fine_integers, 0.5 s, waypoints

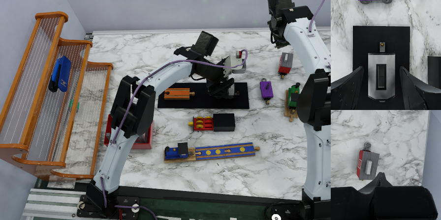R 559 -293 144, 57 -38 -73, 2 -88 48, 0. L 427 -79 55, 1 -76 -65, -100 -2 0, 58. Camera -128 5 865, 49 14 -86, 8 -99 -12
55938,-29304,14402,25406,2305,7892,0,42744,-7930,5518,17264,-16936,7906,5813

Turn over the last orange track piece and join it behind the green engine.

55931,-29280,14454,25390,2306,7941,0,42712,-4406,10733,17259,-16916,7830,5846
